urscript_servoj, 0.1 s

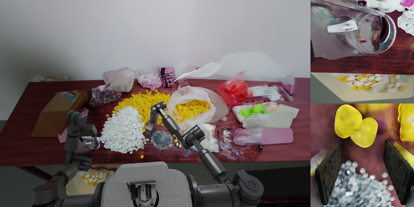R joints 164 -107 -123 -24 29 93 -33, 580 -36 13, 4 6 -100, 88 -47 1, 38. L joints -124 -84 108 -110 -24 140 -29, 475 430 138, -1 0 -100, -1 -100 0, 94. Camera -98 -32 1252, 62 -3 -79, -7 -100 -1
servoj([2.8652, -1.8658, -2.1490, -0.4200, 0.5126, 1.6212, -0.5734]) # right
rq_move(153) # right
servoj([-2.1717, -1.4644, 1.8766, -1.9227, -0.4147, 2.4515, -0.5098]) # left
rq_move(0) # left

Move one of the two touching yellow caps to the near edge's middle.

servoj([2.8764, -1.8785, -2.1491, -0.3900, 0.5124, 1.6020, -0.5765]) # right
rq_move(157) # right
